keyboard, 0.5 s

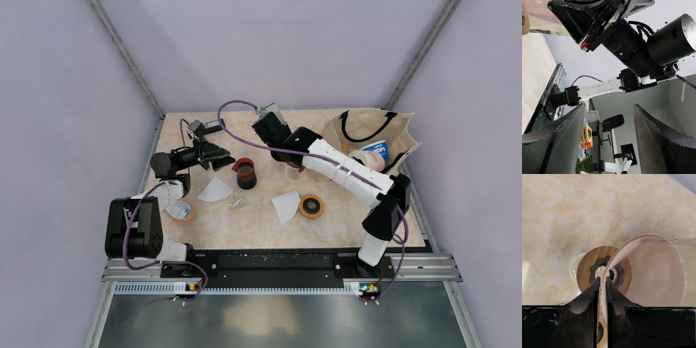R 68 612 475, 8 59 81, 88 -42 22, 5. L -119 559 389, 96 -15 25, -11 -97 -20, 50. Camera 854, -3 87 50, 100 3 0

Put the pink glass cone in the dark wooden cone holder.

R> a3 f12 w2 k1 l1 x5
